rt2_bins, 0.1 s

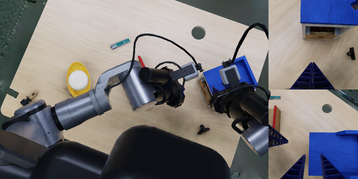R 373 -147 182, 42 41 -81, 68 -73 -2, 31. L 346 -55 103, 31 -50 -81, -74 -67 12, 3. Camera 118 24 1226, 15 6 -99, 35 -94 0

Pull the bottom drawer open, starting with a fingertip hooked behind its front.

0 132 119 129 128 128 129 186 130 118 126 129 128 128 255
